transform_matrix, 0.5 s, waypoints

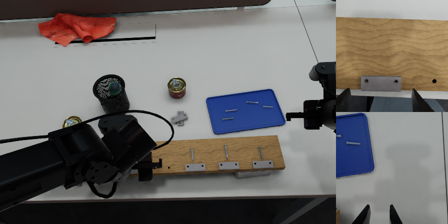R 337 -295 122, 50 0 -86, 1 -100 1, 20. L 220 132 91, 33 2 -94, 6 -100 0, 57. Camera -3 -10 691, 53 7 -85, 3 -100 -7
right matrix: 0.864 0.007 0.503 0.337 0.010 -1.000 -0.003 -0.295 0.503 0.007 -0.864 0.122; gripper: 0.020
left matrix: 0.941 0.056 0.334 0.220 0.052 -0.998 0.021 0.132 0.335 -0.002 -0.942 0.091; gripper: 0.057

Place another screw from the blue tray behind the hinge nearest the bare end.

right matrix: 0.717 0.558 0.417 0.374 0.486 -0.830 0.273 -0.277 0.499 0.007 -0.867 0.094
left matrix: 0.888 0.012 0.460 0.259 0.010 -1.000 0.006 0.304 0.460 -0.001 -0.888 0.128; gripper: 0.058
